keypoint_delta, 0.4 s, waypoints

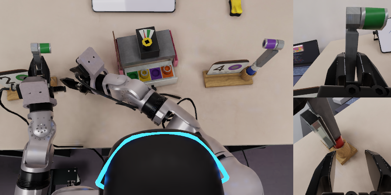R -218 587 250, -91 27 33, 41 37 83, 38. L -261 498 249, -18 -6 98, 94 27 19, 14. Camera 671, 0 95 30, 100 0 0

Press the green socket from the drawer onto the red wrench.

R500500500498498496502502504 L487500498485492498510504503
